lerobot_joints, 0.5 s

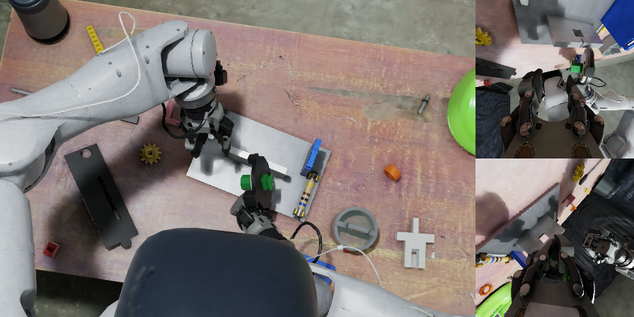R joints -61 -45 3 -117 -154 -27 36, 284 -8 114, 64 51 -57, 13 66 74, 0. L joints 5 -71 11 -63 -35 35 -76, 370 59 169, -45 -25 -86, 5 -97 25, 42. Camera 181 -15 1303, 15 2 -99, 15 -99 0
{"right_j1.pos": -60.6, "right_j2.pos": -44.6, "right_j3.pos": 2.6, "right_j4.pos": -117.4, "right_j5.pos": -154.1, "right_j6.pos": -27.1, "right_j7.pos": 36.1, "right_grip.pos": 0, "left_j1.pos": 5.3, "left_j2.pos": -71.4, "left_j3.pos": 11.2, "left_j4.pos": -63.1, "left_j5.pos": -34.6, "left_j6.pos": 35.3, "left_j7.pos": -75.9, "left_grip.pos": 35}

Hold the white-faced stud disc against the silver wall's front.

{"right_j1.pos": -60.6, "right_j2.pos": -44.6, "right_j3.pos": 2.6, "right_j4.pos": -117.4, "right_j5.pos": -154.1, "right_j6.pos": -27.1, "right_j7.pos": 36.1, "right_grip.pos": 0, "left_j1.pos": 5.1, "left_j2.pos": -71.6, "left_j3.pos": 9.2, "left_j4.pos": -68.2, "left_j5.pos": -44.8, "left_j6.pos": 41.0, "left_j7.pos": -75.9, "left_grip.pos": 35}
